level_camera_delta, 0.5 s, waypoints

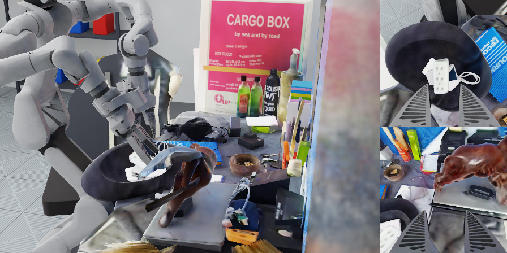R -116 630 1291, 57 82 -4, -8 0 -100, 86. L -160 675 1516, 7 100 0, 65 -4 76, 68. Camera 836, 0 38 92, 100 0 0

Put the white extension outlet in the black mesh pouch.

R500500500500500500501 L512464508500500500501
